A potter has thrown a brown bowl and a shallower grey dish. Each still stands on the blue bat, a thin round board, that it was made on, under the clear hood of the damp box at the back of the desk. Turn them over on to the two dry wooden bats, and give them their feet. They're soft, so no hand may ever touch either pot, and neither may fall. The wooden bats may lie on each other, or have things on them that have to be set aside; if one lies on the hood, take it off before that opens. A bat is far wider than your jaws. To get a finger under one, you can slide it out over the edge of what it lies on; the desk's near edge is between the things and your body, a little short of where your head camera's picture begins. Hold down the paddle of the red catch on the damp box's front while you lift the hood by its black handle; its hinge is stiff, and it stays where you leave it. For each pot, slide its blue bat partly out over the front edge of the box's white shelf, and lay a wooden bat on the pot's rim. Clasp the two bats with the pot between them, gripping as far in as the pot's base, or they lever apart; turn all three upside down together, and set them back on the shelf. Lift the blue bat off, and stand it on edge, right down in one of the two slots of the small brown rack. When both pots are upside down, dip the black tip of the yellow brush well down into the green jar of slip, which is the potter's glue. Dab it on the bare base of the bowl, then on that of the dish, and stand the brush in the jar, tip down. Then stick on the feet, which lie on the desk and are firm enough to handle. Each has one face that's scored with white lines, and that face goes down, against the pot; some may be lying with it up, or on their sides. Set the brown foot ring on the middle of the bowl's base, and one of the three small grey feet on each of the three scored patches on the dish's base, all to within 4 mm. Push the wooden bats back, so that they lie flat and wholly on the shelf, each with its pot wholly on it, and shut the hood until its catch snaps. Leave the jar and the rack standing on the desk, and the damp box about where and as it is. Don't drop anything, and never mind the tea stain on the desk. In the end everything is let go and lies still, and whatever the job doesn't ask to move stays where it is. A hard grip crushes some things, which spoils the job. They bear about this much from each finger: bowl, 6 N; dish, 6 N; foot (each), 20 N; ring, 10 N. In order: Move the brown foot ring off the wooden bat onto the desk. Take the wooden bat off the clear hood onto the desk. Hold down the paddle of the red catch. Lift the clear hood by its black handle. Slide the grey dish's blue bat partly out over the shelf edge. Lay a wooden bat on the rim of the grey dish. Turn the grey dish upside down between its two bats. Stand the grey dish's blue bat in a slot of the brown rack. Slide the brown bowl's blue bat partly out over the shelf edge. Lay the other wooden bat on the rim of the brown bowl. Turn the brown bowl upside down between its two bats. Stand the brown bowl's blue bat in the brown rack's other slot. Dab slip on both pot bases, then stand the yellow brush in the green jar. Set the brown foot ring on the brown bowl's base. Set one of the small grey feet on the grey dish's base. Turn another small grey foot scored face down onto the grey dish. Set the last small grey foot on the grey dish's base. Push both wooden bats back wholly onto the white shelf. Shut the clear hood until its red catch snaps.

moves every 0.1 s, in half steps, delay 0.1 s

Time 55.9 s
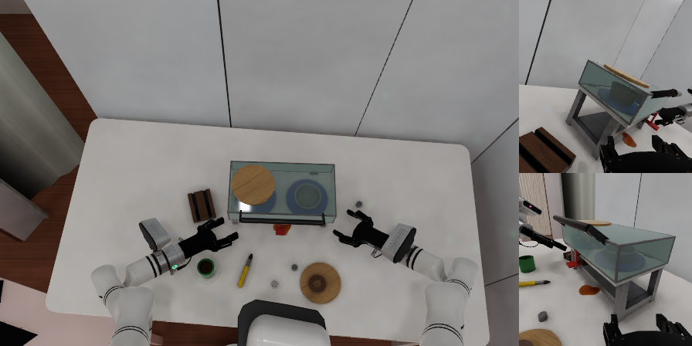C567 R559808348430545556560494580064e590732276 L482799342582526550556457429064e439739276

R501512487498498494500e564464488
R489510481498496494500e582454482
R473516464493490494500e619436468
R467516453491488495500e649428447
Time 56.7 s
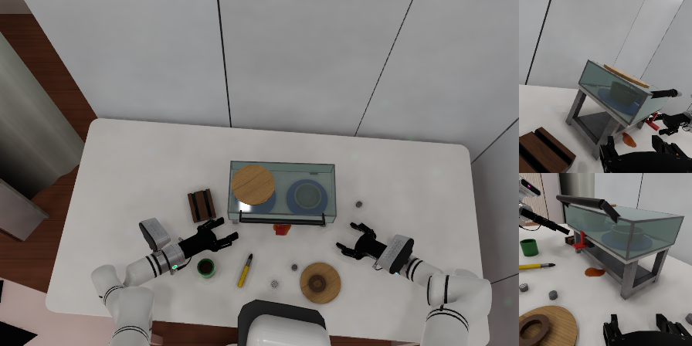C567 R561814340435553555561493579064e592723286 L482799342582526550556457429064e439739276

R447466432499476494500e642462358
R467464434503476486500e614466370
R491468439507478480500e586464396
R507480436506482478500e558460432
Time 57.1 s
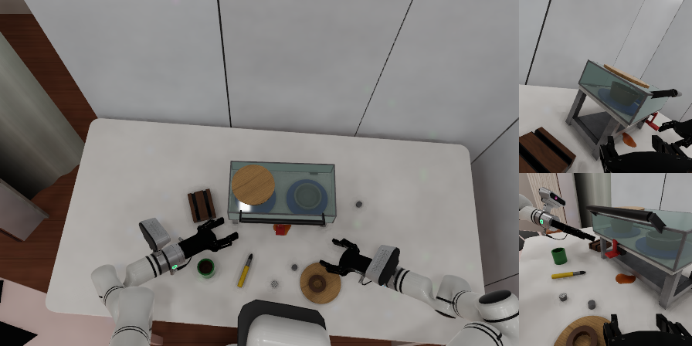C567 R547810327429555544553500585064e611714273 L482799342582526550556457429064e439739276

R507496430494490485500e532464469
R493492442491494493500e521470482
R488484453494496496500e516474487
R494490455496496495500e514476487
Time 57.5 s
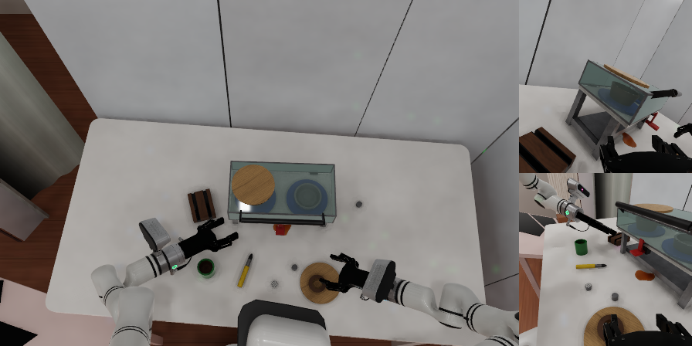C567 R546807314430561537546498589064e619708264 L482799342582526550556457429064e439739276

R495490463494496496500e511480491
R496492471495498498500e508484492
R498492479499498498500e507488495
R501496487e505492496
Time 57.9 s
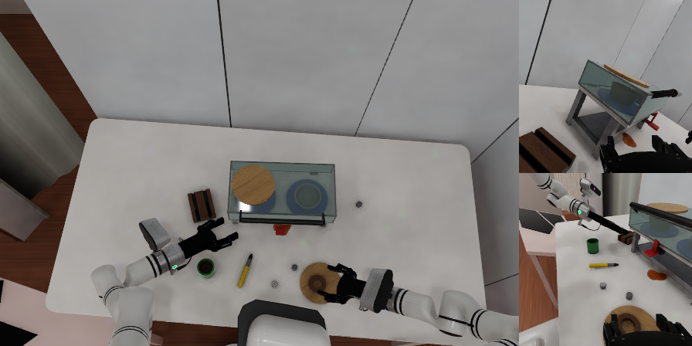C567 R544805307430563533543499590064e621704263 L482799342582526550556457429064e439739276

R502498495e503496497
R503502497
hold
hold
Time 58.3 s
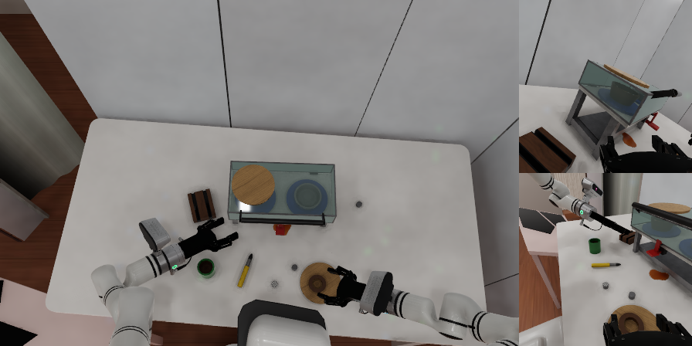C567 R544805306431564533543500590064e621704263 L482799342582526550556457429064e439739276

hold
R496514502496500495500
R491528504494500492500
R482530508497498493500
R481530506497498493500
R483532507496500491500
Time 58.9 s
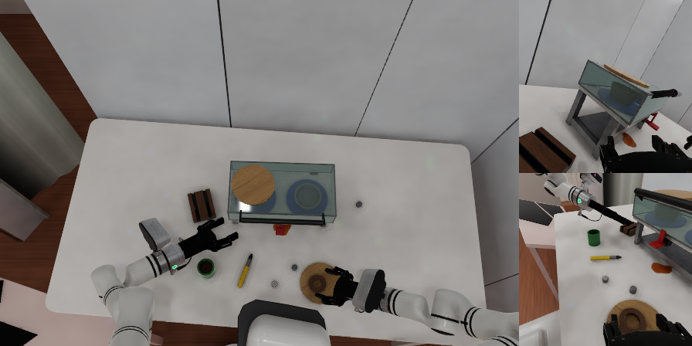C567 R543810306434569531543500590064e620706265 L482799342582526550556457429064e439739276

R483532505495500493500
R485522504497500497492
R488514503500500500492
R492506501500500500495
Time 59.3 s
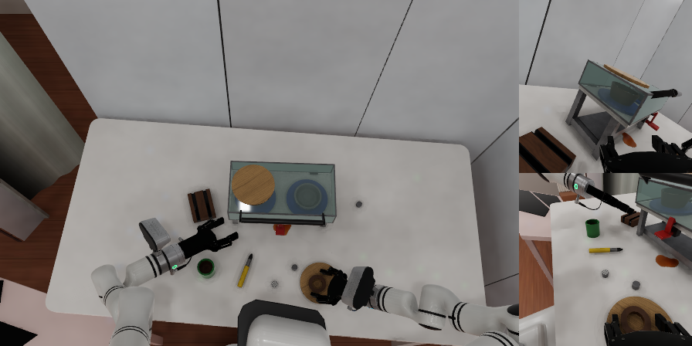C567 R540816307438572530543500590059e617710268 L482799342582526550556457429064e439739276

R496502500
R496498500
hold
hold
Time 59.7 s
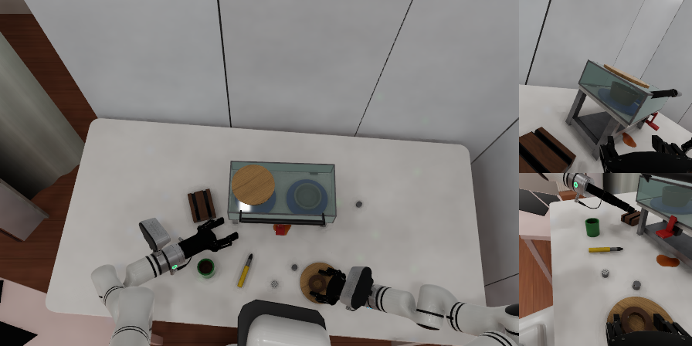C567 R540816307438573529543500590056e617710268 L482799342582526550556457429064e439739276

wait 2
R498500501500500500494
R500500500500500500494
R500500500501500502491
R500500500501500502494
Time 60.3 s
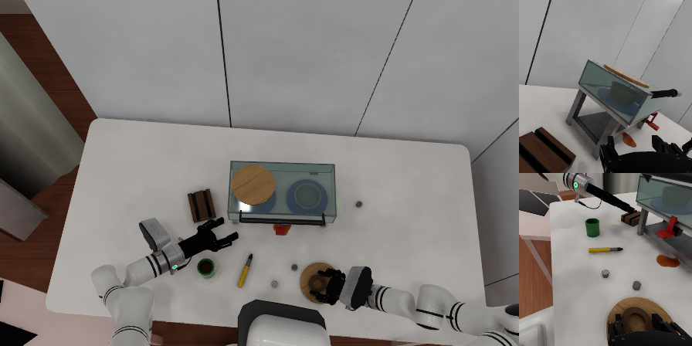C567 R540816307438573529543500590051e617710268 L482799342582526550556457429064e439739276

hold
hold
hold
R499488498
R500474500
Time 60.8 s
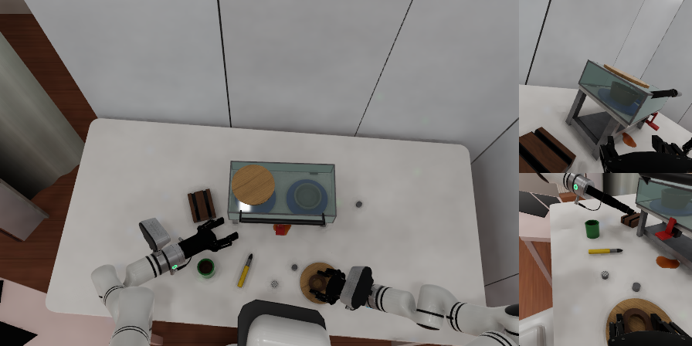C567 R539816307437572530543500590048e617710268 L482799342582526550556457429064e439739276

R504466505
R507468506
R527470508499494498500
R550474509500488500500
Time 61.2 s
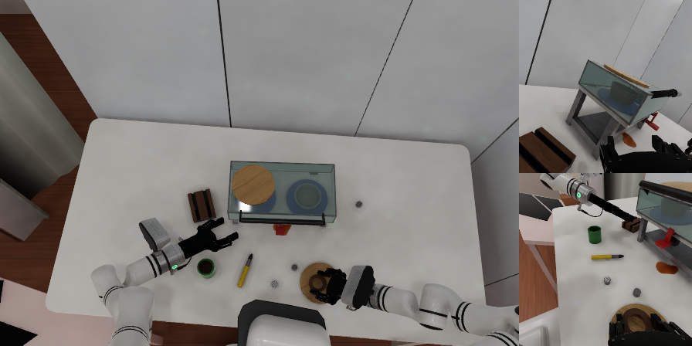C567 R539811307437572529542500591048e619706267 L482799342582526550556457429064e439739276

R582484528506486498500
R595494524504486500500
R597504523504486500500
R587508519504486500500
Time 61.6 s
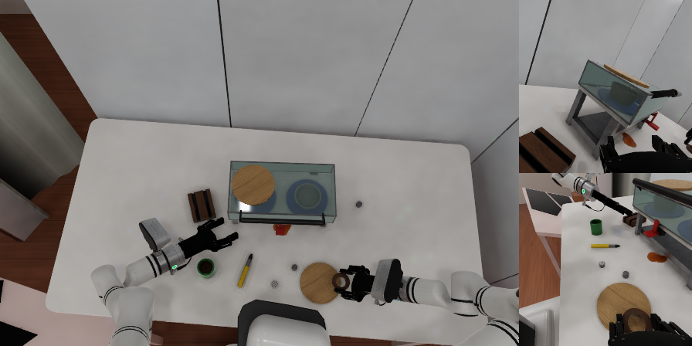C567 R557809308435573522533501594048e618698275 L482799342582526550556457429064e439739276

R558512512503488501500e481522521
R534512507501490502500e480526519
R504500514
R495498504
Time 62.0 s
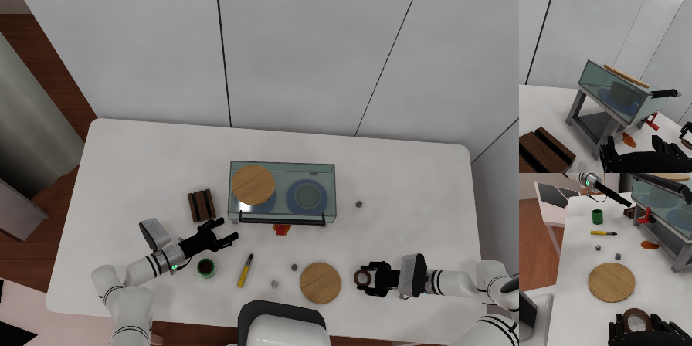C567 R569812310434573518527500596048e615701278 L482799342582526550556457429064e439739276

R495498498
hold
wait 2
R498514501
R498530501
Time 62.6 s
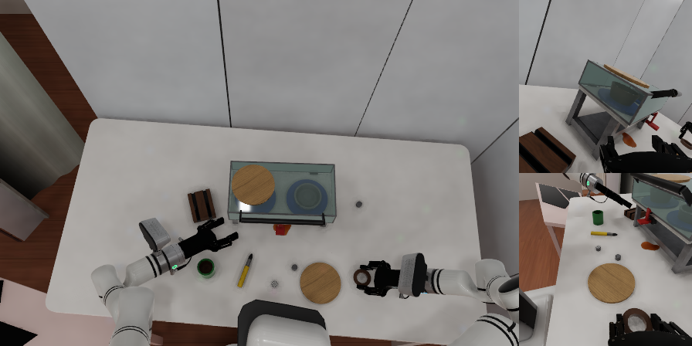C567 R569812310433572518526500597048e614702278 L482799342582526550556457429064e439739276

R497528497
R493518494
R497510497
hold
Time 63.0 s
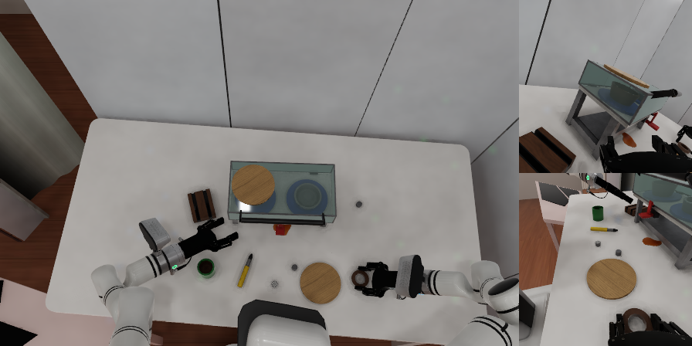C567 R569817310433572518526500597048e613707278 L482799342582526550556457429064e439739276

R502500499500502500510
R503500501500502500510
R503500503500502500507
R503498503
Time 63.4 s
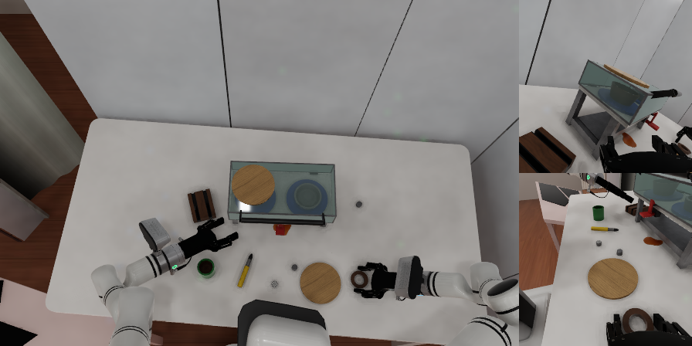C567 R569817310433572518526500597056e612708278 L482799342582526550556457429064e439739276

hold
hold
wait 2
R504488500
R510476498
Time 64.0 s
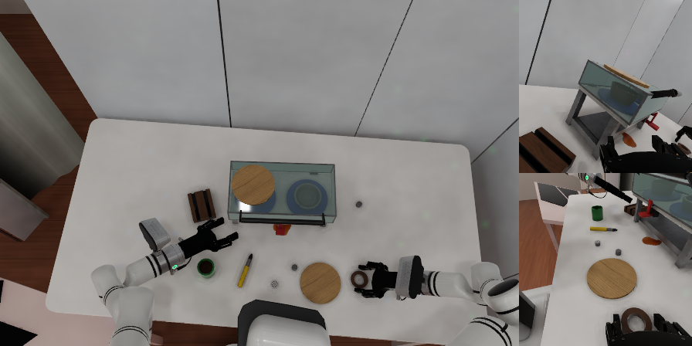C567 R569817310433572518527500596057e613707278 L482799342582526550556457429064e439739276

R515472500
R515472500
R506452508503500501500
R496432517506500504500
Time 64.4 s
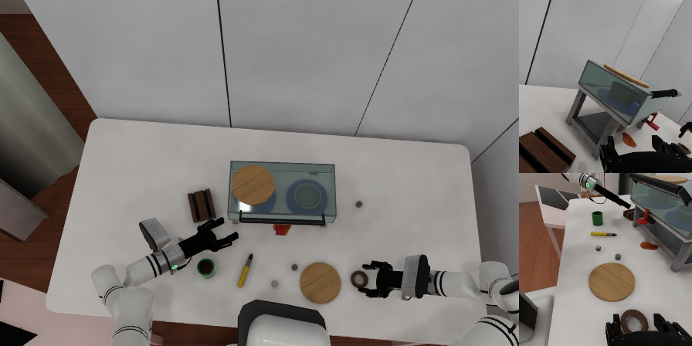C567 R570810309432571518527501596057e615700277 L482799342582526550556457429064e439739276

R481412537509500505507
R468402547508502503507
R455398558508502503500e488410529
R453402562505500502500e477416534
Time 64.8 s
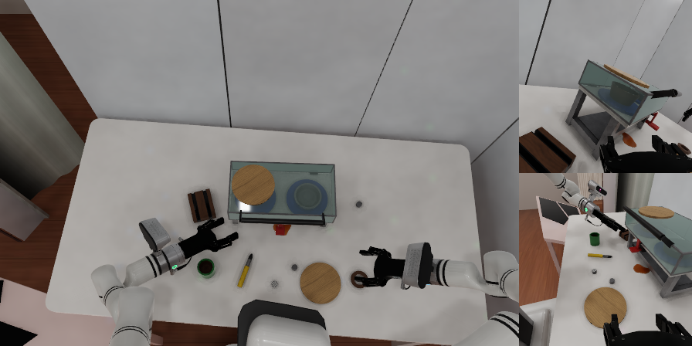C567 R564793315430568522528498596063e617686279 L482799342582526550556457429064e439739276

R440406574506498504500
R436414569506498504500
R430426569506498504500
R423432574504498505500
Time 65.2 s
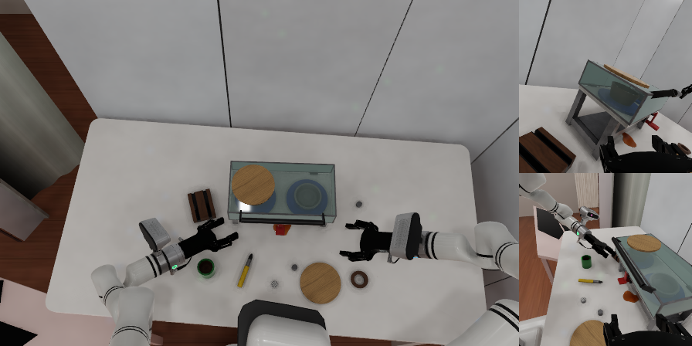C567 R552775329428565523528497596063e612673285 L482799342582526550556457429064e439739276

R415450576502496506500
R407462577502494506500
R401484573501494506500e425516563
R396500573501494506500e417532564
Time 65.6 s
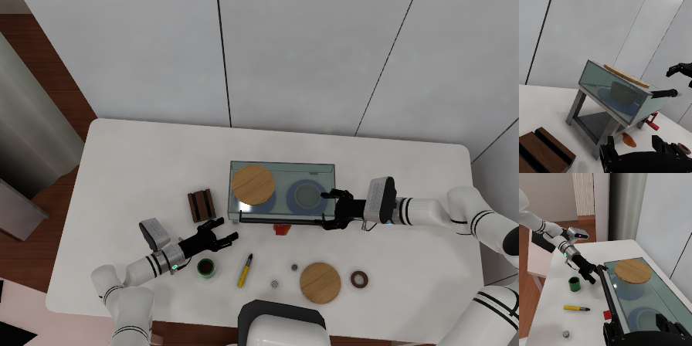C567 R538766343425562524528497596063e604670292 L482799342582526550556457429064e439739276

R393520561497494508500
R400536552497494508500
R424540531498494505500
R443532514498494505500
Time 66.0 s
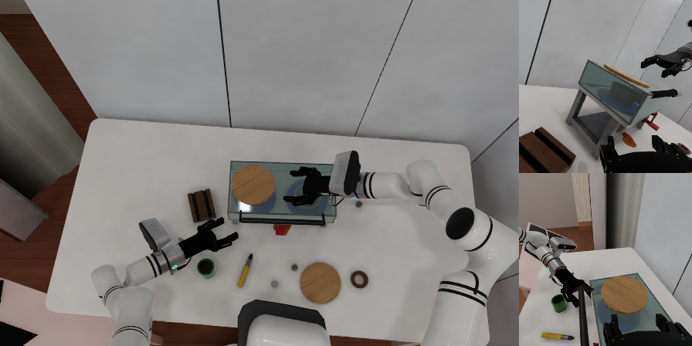C567 R520768359422559523527499596063e588680303 L482799342582526550556457429064e439739276

R471518504
R489510496
R498504494
R498504496
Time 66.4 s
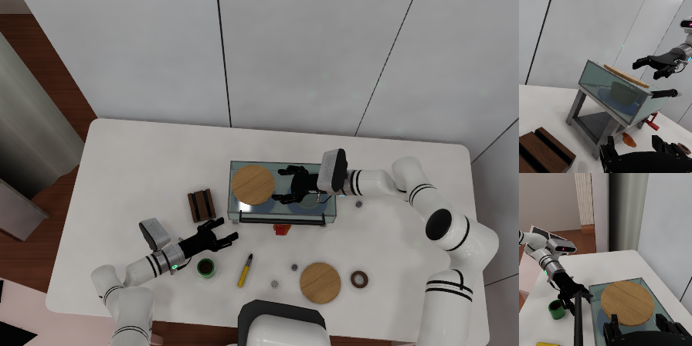C567 R512771361420557521525500597063e583687305 L482799342582526550556457429064e439739276

R499504498
hold
hold
hold
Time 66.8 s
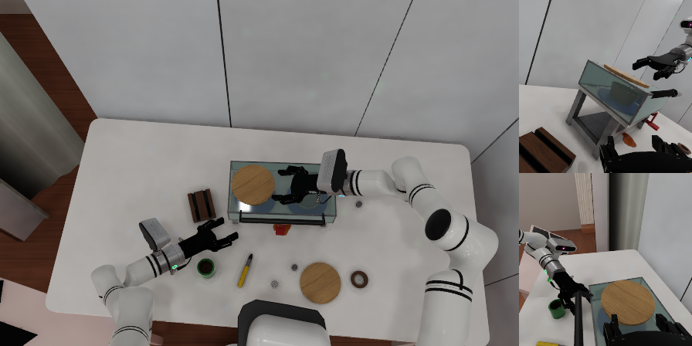C567 R512772361420557520525500597063e582688305 L482799342582526550556457429064e439739276

R491514499
R482528499
R484526498
R488516498
R488506503
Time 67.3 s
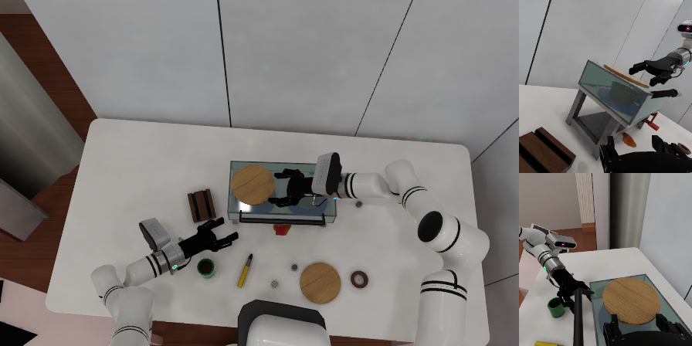C567 R510776361421557520524500597063e581691306 L482799342582526550556457429064e439739276

R485500504
R479498507
R474498505
R468498503
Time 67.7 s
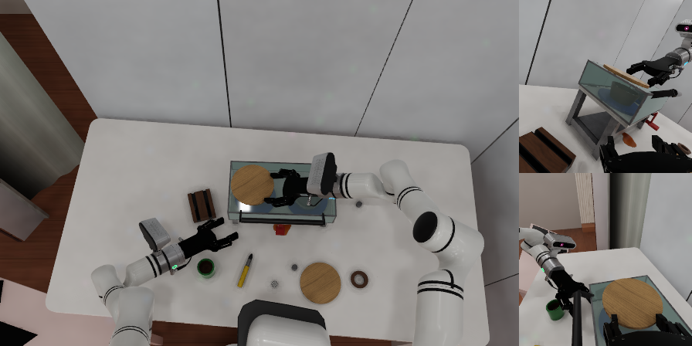C567 R507777361421557520525500597064e579692306 L482799342582526550556457429064e439739276

R466498502
R466498502
R466498502
R470498502
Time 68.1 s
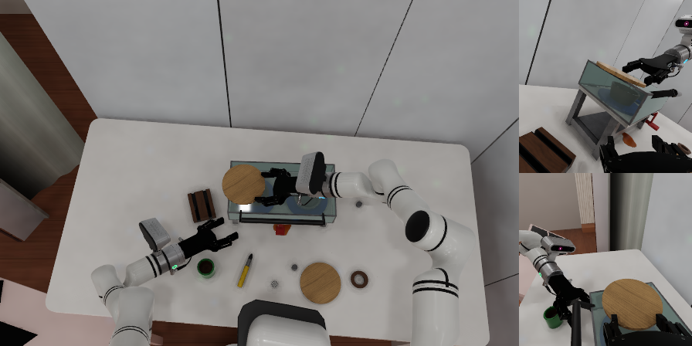C567 R501777362421557520525500597064e576692307 L482799342582526550556457429064e439739276

R474498500
R486498502
R494500501
R510492498
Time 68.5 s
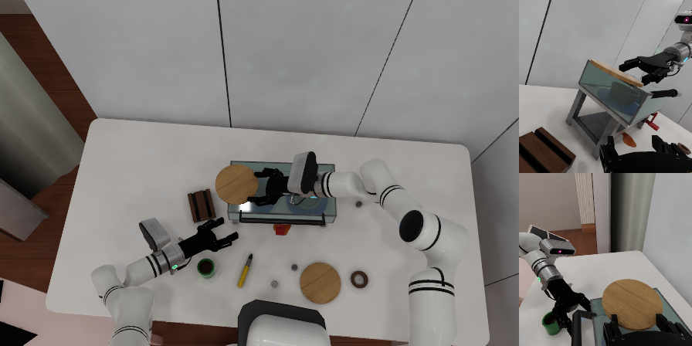C567 R497777362420557520525500597064e574691307 L482799342582526550556457429064e439739276

R524484494
R532478499e517468499
R533476501e515468500
R514478503
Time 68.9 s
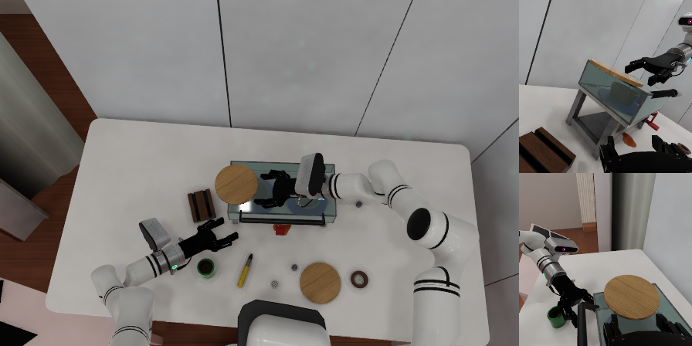C567 R502775360421558519524500597064e576688307 L482799342582526550556457429064e439739276

R505490507
R502496504
R501496502
R502498504
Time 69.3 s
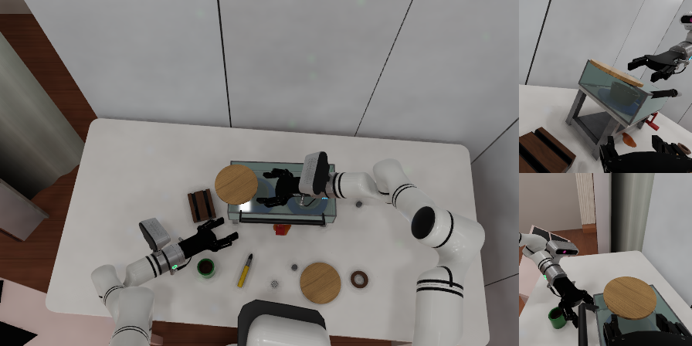C567 R503773360420557520524500597064e577686307 L482799342582526550556457429064e439739276

R501496506
hold
hold
hold
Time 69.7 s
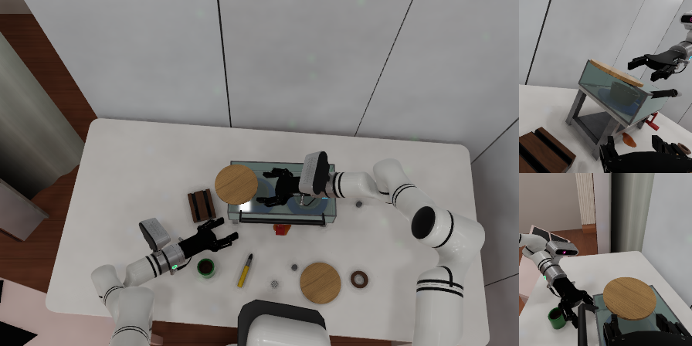C567 R503773360420557520524500597064e577686307 L482799342582526550556457429064e439738276

hold
L475478502480492485500
L451458502459486470500
L443436518441480460471
L449422533427476451471
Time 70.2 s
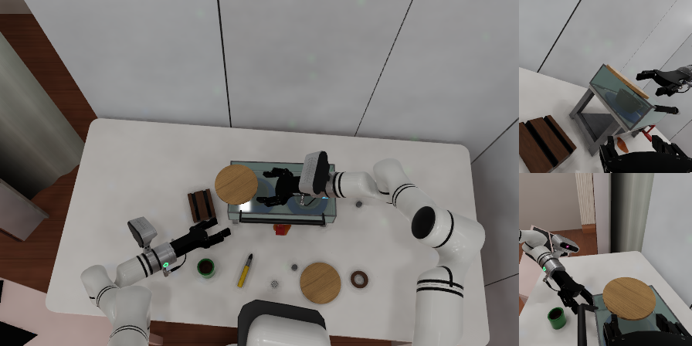C567 R503773360420557520525500597064e577686307 L477794342583524551554440441064e438738276

L482428549428476450483
L506442560432476453500
L521462548450484465500
L522480532466490477500e524478531
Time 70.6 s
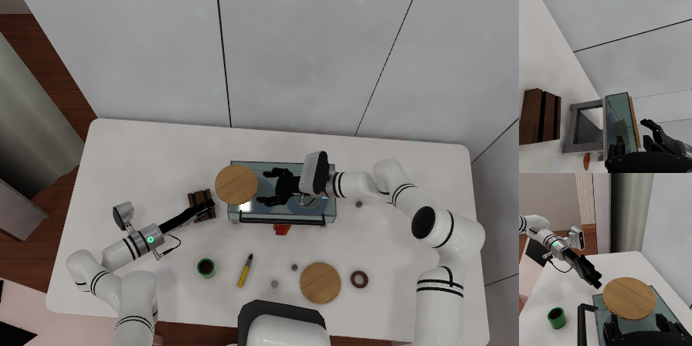C567 R503773360420557520525500597064e577686307 L471779353581522555526403501036e442734283

L511494515483494490500e515486520
L508498503
hold
hold
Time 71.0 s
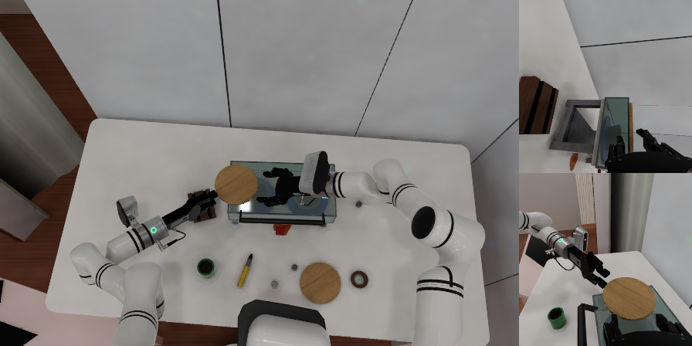C567 R503773360420557520525500597064e577686307 L473778356580522556519403513036e445732287

hold
L511500506
L520500511
L525500513
L526498515
L521498513
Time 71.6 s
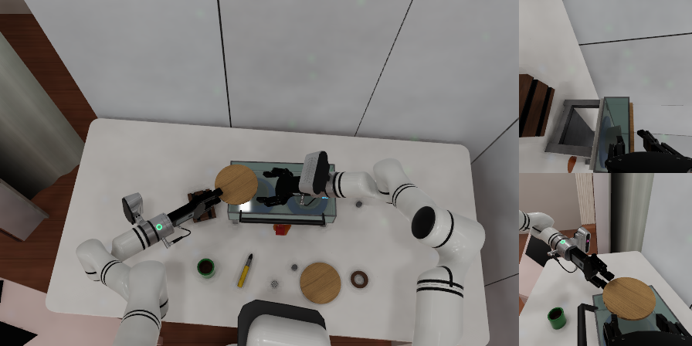C567 R503773360420557520525500597064e577686307 L477778358580523555519403513036e447731287

L515498509
L504484505505500491483
L501470502512500482483
L492482501508498488471
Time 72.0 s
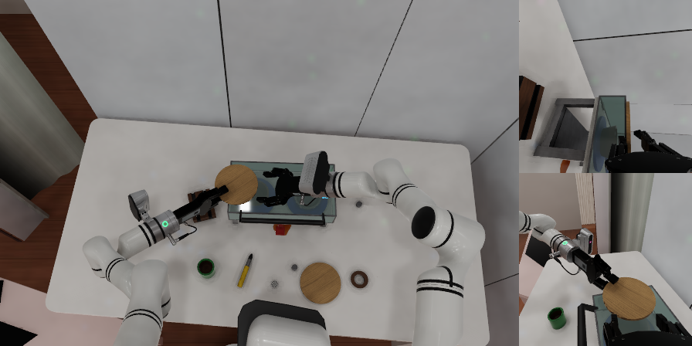C567 R503773360420557520525500597064e577686307 L480775359582518555515402510025e448731288

L489496500501498497479
L494498501500498500491e497492508
L496498502500500500495e497492508
L502500499501502502495
